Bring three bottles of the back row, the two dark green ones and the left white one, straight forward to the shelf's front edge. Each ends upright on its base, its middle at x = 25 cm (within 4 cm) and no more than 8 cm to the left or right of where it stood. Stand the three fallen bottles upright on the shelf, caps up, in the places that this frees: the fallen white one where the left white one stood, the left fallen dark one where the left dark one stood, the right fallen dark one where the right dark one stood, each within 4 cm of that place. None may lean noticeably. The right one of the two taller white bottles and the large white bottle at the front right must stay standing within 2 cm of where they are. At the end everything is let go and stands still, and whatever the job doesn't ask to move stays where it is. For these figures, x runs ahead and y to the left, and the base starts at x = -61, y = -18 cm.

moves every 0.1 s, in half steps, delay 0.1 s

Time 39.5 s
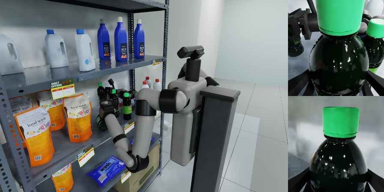C520 R414601549400501506507502600062e541595505 L453602502521520596598499478061e493620389

R489484496502498512490 L520500502503508503490
R489482493502498509490 L517496501504506502490
R489478491502498509490 L518494503504506502490
R488476492503498510490 L518498503504506502490
R489476493503498510490 L518496503503508503490
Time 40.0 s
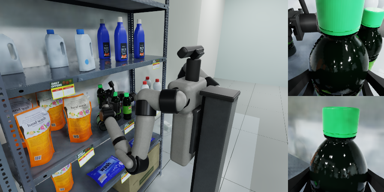C520 R413605549400498507507501600062e539595503 L456606502525520595597498475061e493619385

R489476493502498509490 L515494503503508503490e491490489
R491466492502498509490 L510488502503504503490e489490491
R489464491504498507490 L508480504505502503490
R489464491504498507490 L508476506507502502490
R491462492504498507490 L510476505507504502490
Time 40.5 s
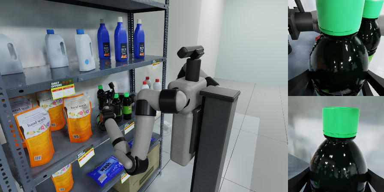C520 R413607549400496507507501600062e537594502 L457609501527521594596498472061e493619384

R491464492502498506490 L510478505
R492470494502498506490 L510476505
R493478495 L507480505
R497490497 L505482503
L504488502
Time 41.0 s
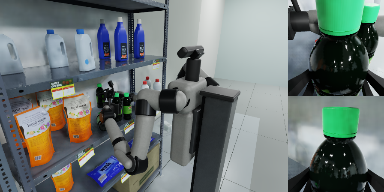C520 R412602548400493506506499600062e537594502 L458607502528519594596499472061e493619384

R503502503 L503494500
R503502503 L501496502
R503502503
R503502503
R503502503
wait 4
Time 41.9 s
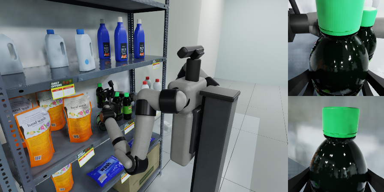C520 R412602548400493506506499600062e536594502 L458606502528519594596500471061e493619384

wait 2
R500510500 L500508500
R500518500 L500516500
R497516500 L499524498
R494500492 L497524497
R491494489 L499522498
R492494491 L499522498
